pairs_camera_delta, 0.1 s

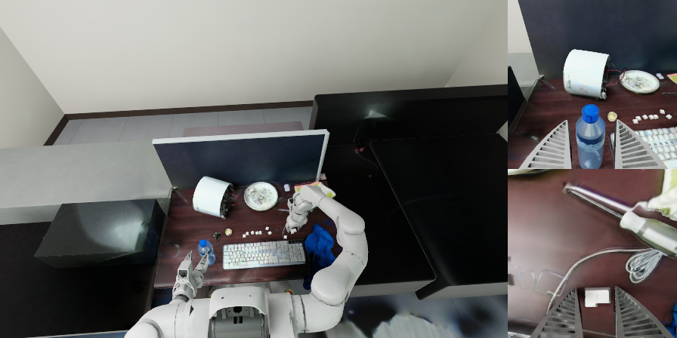R 223 344 1433, 0 59 80, 96 -22 17, 47. L -242 379 1106, 4 -34 94, 100 1 -4, 60. Camera 1339, -3 -65 -76

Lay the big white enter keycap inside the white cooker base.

R: position x=+2 y=+1 z=+1 rotation rx=+0.1 ry=+0.1 rz=-0.3 grip=-1 | L: position x=+0 y=+0 z=+0 grip=+1
